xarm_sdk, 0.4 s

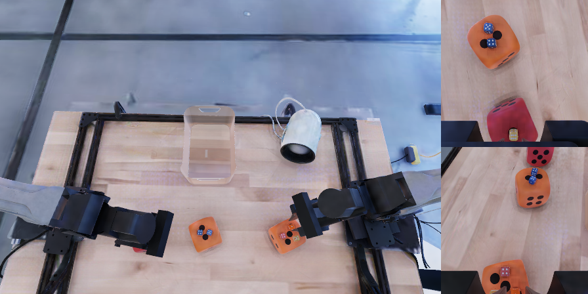R -45 -201 141, -15 67 -73, 98 22 0, 23. L -59 203 146, -8 -35 -93, -98 22 0, 22. Camera -144 5 884, 40 -2 -91, -2 -100 1
right.set_servo_cartesian([-45.0, -201.1, 141.5, -179.7, -43.5, 102.6])
right.set_gripper_position(265)
left.set_servo_cartesian([-59.5, 202.8, 145.5, 180.0, -21.2, -102.5])
left.set_gripper_position(249)

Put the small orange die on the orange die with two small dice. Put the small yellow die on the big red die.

right.set_servo_cartesian([-28.1, -282.0, 187.1, -179.8, -41.8, 102.6])
right.set_gripper_position(349)
left.set_servo_cartesian([-47.1, 254.9, 185.8, 179.9, -17.9, -102.7])
left.set_gripper_position(346)
